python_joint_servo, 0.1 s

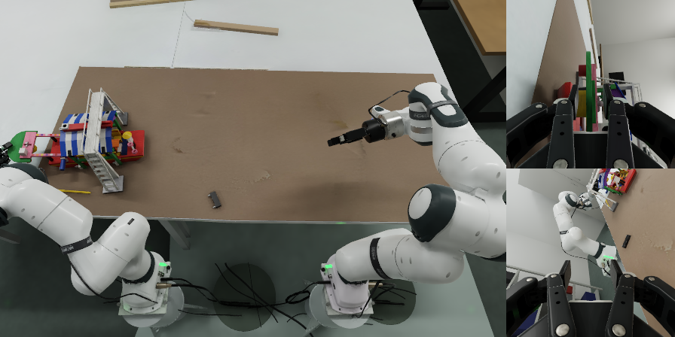R joints 17 -14 -39 -137 54 75 -65, 350 -281 279, -23 96 -18, 43 -7 -90, 52. L joints 57 55 26 -73 -88 63 48, 418 918 102, 79 -61 -9, 0 -15 99, 31. Camera -189 -7 1126, 46 -1 -89, 0 -100 2
right.servo_j([0.290, -0.249, -0.688, -2.392, 0.948, 1.301, -1.138])
right.gripper.move(0.052)
left.servo_j([0.989, 0.966, 0.446, -1.276, -1.542, 1.103, 0.829])
left.gripper.move(0.031)

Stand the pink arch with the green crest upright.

left.servo_j([0.979, 0.958, 0.451, -1.287, -1.535, 1.123, 0.833])
